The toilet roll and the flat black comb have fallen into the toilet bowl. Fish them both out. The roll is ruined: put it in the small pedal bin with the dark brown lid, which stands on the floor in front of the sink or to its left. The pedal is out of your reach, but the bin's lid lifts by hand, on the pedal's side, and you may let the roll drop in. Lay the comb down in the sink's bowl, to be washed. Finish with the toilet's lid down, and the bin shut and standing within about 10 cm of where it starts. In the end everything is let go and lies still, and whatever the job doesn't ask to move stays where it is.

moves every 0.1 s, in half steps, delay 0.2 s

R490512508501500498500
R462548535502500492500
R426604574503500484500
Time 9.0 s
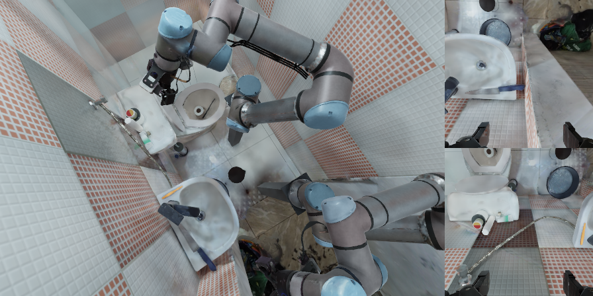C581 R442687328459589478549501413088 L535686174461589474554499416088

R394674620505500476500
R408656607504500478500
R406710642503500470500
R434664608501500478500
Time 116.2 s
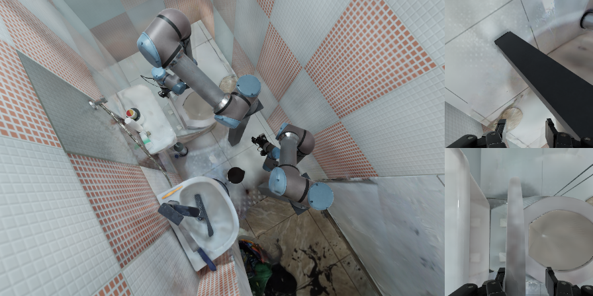C581 R417853403500600500586500551050 L570946346459573554411455493050

R689520577
R638512550
R585506526
R544504514
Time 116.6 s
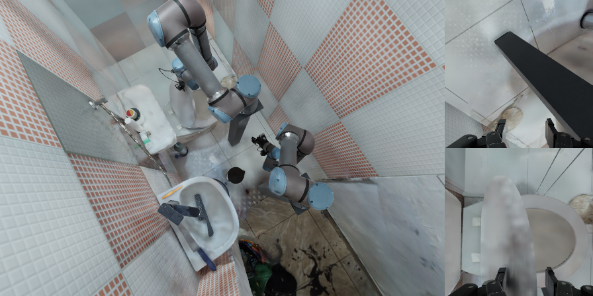C581 R442858417500600500586500551050 L570946346459573554411455493050

R522502506
R510502502
hold
hold
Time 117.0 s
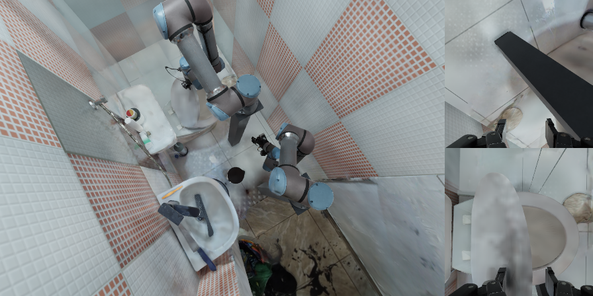C581 R450858419500600500586500551050 L570946346459573554411455493050

hold
hold
R510516516
R544554553
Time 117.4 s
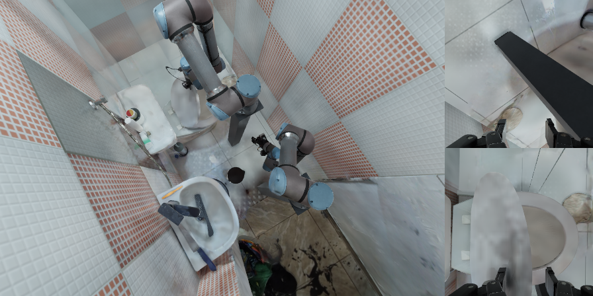C581 R450858419500600500586500551050 L570946346459573554411455493050

R595608599
R652660630
R637638610
R666658599
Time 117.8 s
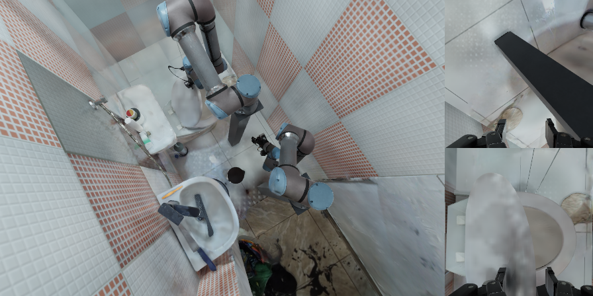C581 R455864424500600500586500552050 L570946346459573554411455493050

R670654575
R651636555
R612600534
R569562517
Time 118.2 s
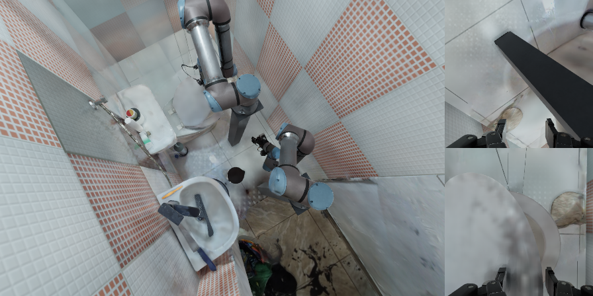C581 R474883437500600500586500551050 L570946346459573554411455493050

R536534508
R517516506
R507506503
R503502503
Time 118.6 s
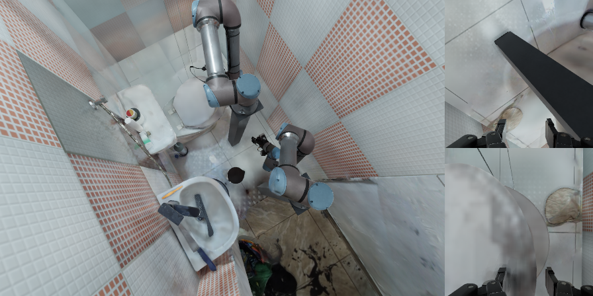C581 R485892440500600500586500551050 L570946346459573554411455493050

hold
hold
hold
hold
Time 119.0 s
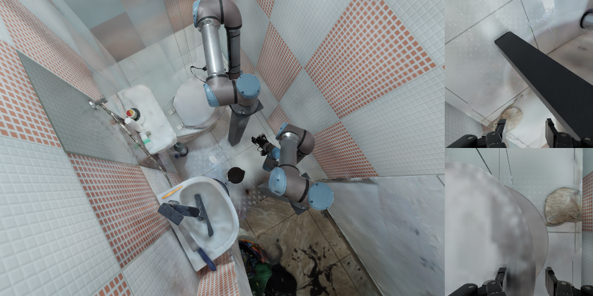C581 R486893440500600500586500551050 L570946346459573554411455493050

R502512505
R513548519
R528598535
R547654546
R564698552
R575726548
R578730536
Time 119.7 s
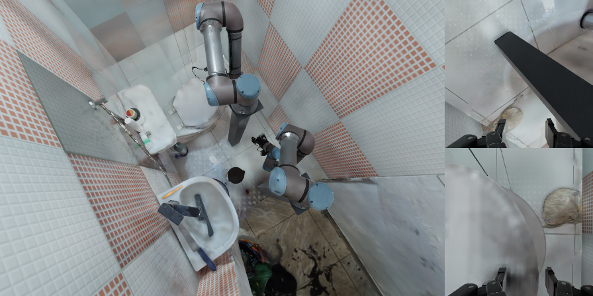C581 R488903445500600501586500551050 L570946346459573554411455493050

R572708520
R558664509
R539610501
R523564498
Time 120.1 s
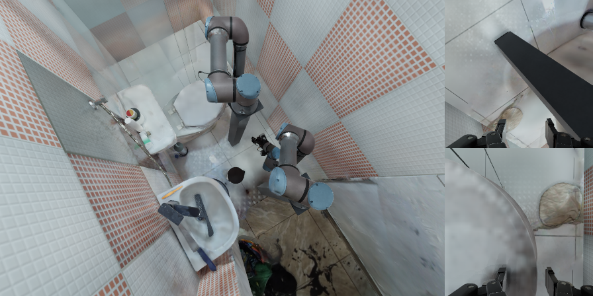C581 R497929450500600501586500551050 L570946346459573554411455493050

R512534497
R506516496
R502508496
R500504496
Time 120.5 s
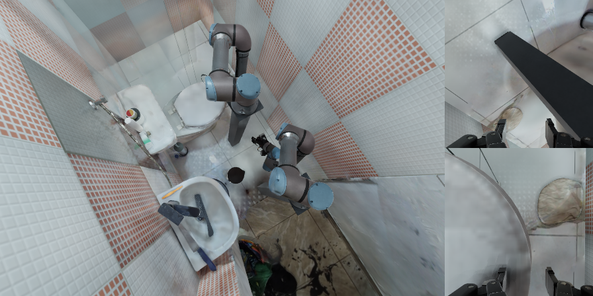C581 R501939450500600501586500551050 L570946346459573554411455493050

hold
hold
hold
hold
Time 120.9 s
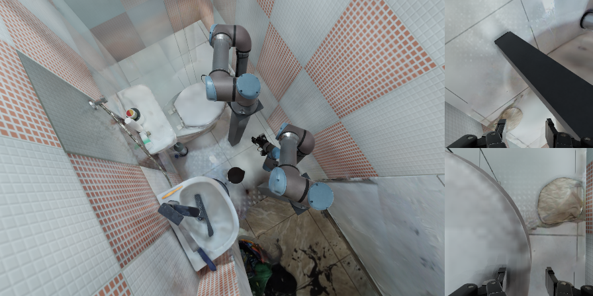C581 R501940450500600500586500551050 L570946346459573554411455493050

hold
R499504502
R501508503
R501512503
R501514503
R501514503
R502514501
R502514501
R502512501
